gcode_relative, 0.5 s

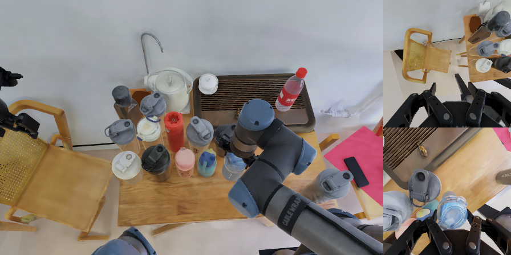R 352 -159 159, 0 0 -100, -65 -76 0, 77. L 397 447 354, 0 1 -100, -14 -99 -1, 87. Camera 63 13 997, 45 -3 -89, -7 -100 0

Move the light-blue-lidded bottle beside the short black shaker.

T1 G91 G1 X0.2 Y5.4 Z-11.8 A0.0 B0.0 C0.0 S37.2
T2 G91 G1 X0.0 Y0.0 Z0.0 A0.0 B0.0 C0.0 S87.5
